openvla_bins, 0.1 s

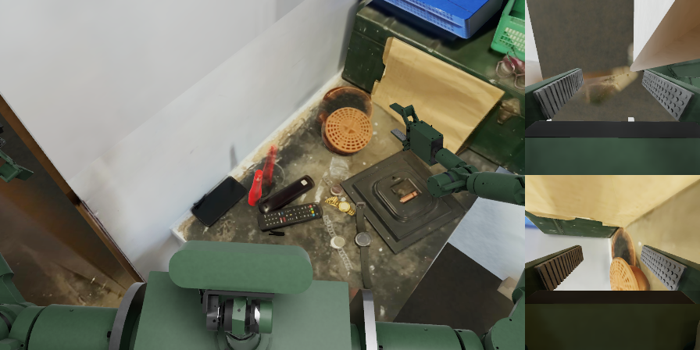R 411 -181 1339, -33 -54 78, 23 75 62, 85. L -512 -30 879, 3 25 97, 71 68 -20, 85. Camera 1145, 0 -53 -85

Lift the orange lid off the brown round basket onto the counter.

124 122 132 136 123 136 255 128 128 128 128 128 128 255
